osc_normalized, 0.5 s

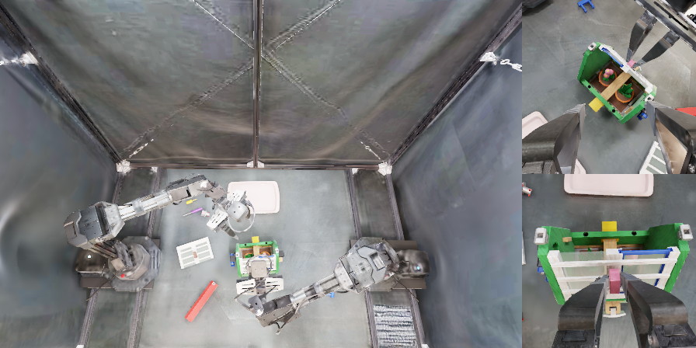R -30 -11 139, 76 6 -65, 8 -100 1, 10. L 71 43 257, -42 -52 -74, -80 61 3, 62. Camera -208 8 1243, 44 -2 -90, 0 -100 3

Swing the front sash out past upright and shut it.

[0.003, 0.009, -0.003, 0.000, 0.027, -0.004, 1.00, 0.000, 0.000, 0.000, 0.000, 0.000, 0.000, -1.00]
